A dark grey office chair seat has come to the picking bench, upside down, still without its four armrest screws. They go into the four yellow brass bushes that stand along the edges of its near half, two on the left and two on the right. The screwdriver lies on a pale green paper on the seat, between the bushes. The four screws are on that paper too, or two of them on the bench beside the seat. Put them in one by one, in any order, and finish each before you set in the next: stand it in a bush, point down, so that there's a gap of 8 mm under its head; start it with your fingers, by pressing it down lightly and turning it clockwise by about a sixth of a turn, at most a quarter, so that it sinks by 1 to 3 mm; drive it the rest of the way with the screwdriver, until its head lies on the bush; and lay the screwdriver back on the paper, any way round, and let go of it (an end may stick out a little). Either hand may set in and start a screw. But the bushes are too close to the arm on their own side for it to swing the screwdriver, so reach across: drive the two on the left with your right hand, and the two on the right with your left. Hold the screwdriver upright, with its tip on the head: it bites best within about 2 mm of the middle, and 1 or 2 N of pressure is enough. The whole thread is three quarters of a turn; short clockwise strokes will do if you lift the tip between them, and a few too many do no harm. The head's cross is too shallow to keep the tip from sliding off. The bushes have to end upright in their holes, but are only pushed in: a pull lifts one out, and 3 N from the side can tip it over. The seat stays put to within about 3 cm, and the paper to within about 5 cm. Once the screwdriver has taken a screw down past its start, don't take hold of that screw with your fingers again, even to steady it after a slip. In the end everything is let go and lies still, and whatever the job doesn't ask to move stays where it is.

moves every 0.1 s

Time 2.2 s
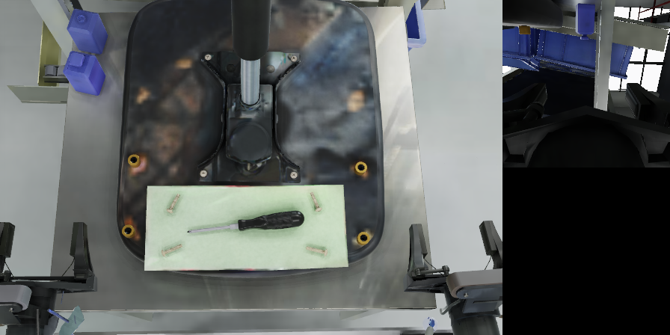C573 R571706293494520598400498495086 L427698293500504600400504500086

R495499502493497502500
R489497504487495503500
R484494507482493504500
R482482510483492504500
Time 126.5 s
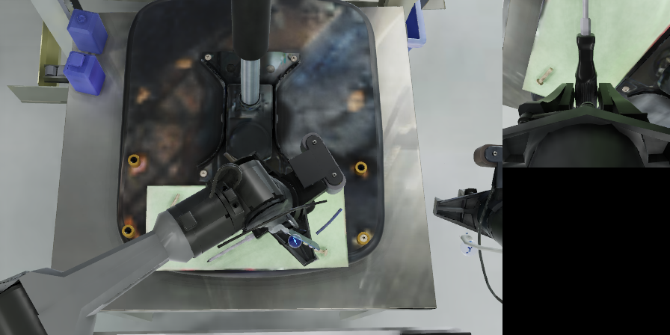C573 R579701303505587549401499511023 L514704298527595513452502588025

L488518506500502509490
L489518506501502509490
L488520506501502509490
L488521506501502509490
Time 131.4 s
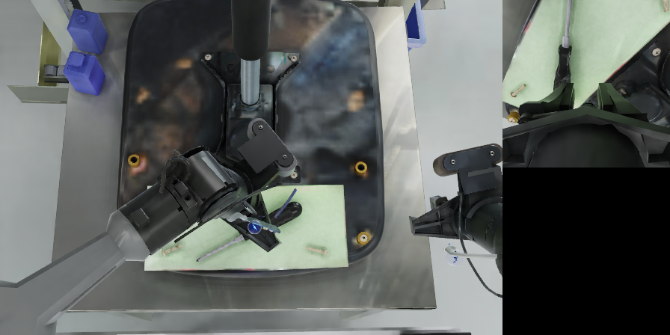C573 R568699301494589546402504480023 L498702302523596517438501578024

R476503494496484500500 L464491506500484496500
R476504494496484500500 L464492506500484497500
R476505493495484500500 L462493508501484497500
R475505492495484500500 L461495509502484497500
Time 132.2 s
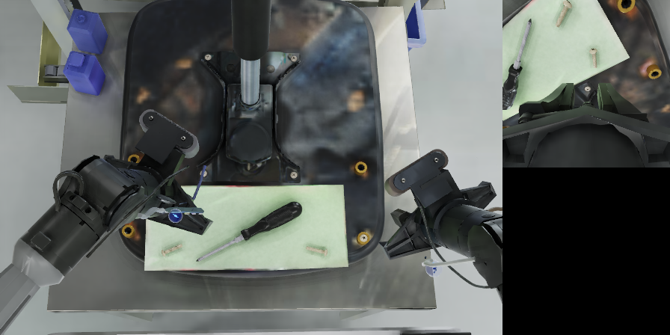C573 R554700298480591537414503449023 L471698304519594527415502553024

R475505490495484500500 L460500509503484499500
R474506489495483500500 L460501509503484499500
R475506489495484500500 L462501509503485499500
R475506488495484500500 L461502508504485499500
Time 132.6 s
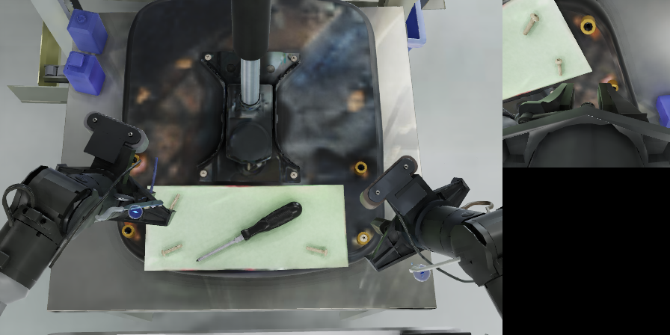C573 R547701295475591532424502435023 L457698305515593532407502537024

R474505488495483500500 L460503508504484499500
R476505488495484500500 L463503508504485500500
R475506487495483500500 L462503508504485500500
R475506485495483500500 L460503508504484500500
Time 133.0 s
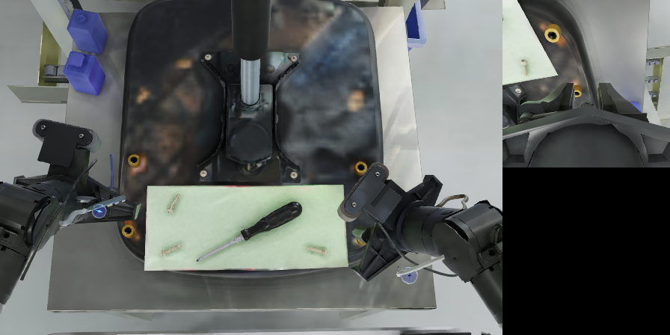C573 R540702293470592525437501422023 L444699306509592538402501520024

R477506486495484500500 L464504507504486500500
R477506486495484500500 L463504507504486501500
R476506485496483499500 L461504507505485501500
R479506486496484499500 L466503507505487501500
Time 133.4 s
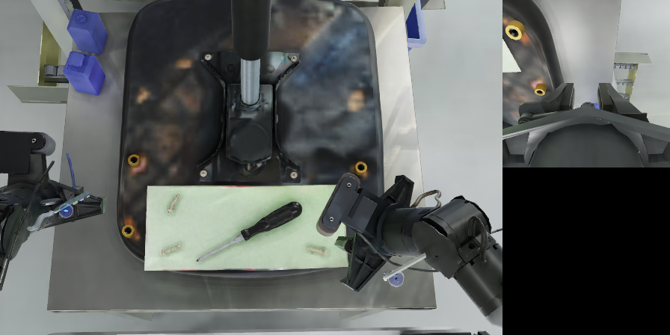C573 R533704290467593518451500413023 L431699305502590543400501502024

R481506487497485499500 L468503506504488501500
R484505488497486499500 L472503506504490501500
R485504489497488500500 L475502506503491502500
R487504490498489500500 L480502507503493501500
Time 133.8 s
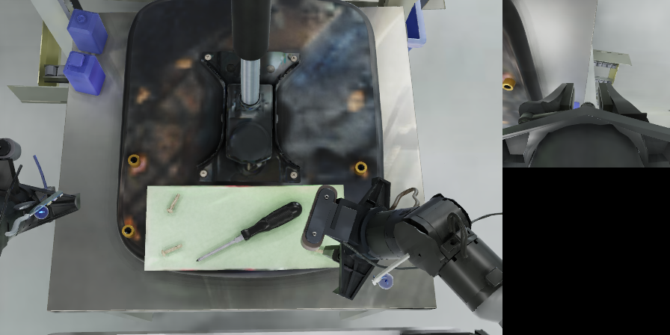C573 R529705288467594512464500407023 L422700305495589546401501489024

R490503491498492500500 L486502508502495501500
R492505492498494500500 L488502507502496501500
R494506493497496500500 L489502507502497501500
R495508494497496500500 L489501507502497501500
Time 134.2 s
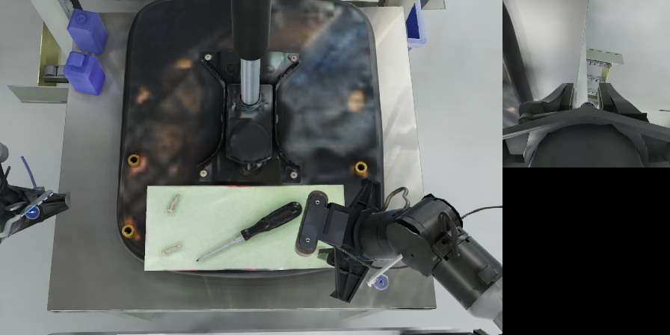C573 R527706287466594511470500405023 L419700304493588547401500484024

R496509493497497500500 L489501507502497501500
R496510492497497500500 L490501507502497501500
R497511491497497500500 L490502507502497501500
R497509491497497500500 L493502507502498500500
